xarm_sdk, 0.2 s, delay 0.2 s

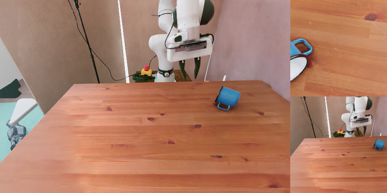R 421 49 120, 17 12 -98, 14 -99 -9, 47. Camera 1008 -178 413, -83 0 -55, 3 100 -4
arm.set_servo_cartesian([420.7, 48.7, 120.3, -174.6, -10.3, 7.1])
arm.set_gripper_position(476)

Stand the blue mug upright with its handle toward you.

arm.set_servo_cartesian([401.8, 98.4, 117.4, -172.2, -17.1, 18.1])
arm.set_gripper_position(469)
